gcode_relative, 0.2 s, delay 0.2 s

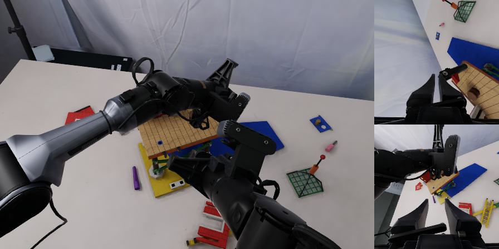R 239 -45 301, 71 37 -60, 5 -88 -48, 37. L 448 -77 251, 62 -51 -59, -45 39 -80, 8. Camera -16 -55 734, 60 10 -79, 16 -99 0

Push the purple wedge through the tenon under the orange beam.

T1 G91 G1 X3.7 Y22.3 Z-16.4 A-2.9 B-0.5 C2.4 S38.2
T2 G91 G1 X0.1 Y0.1 Z-0.4 A0.0 B0.0 C0.0 S7.0
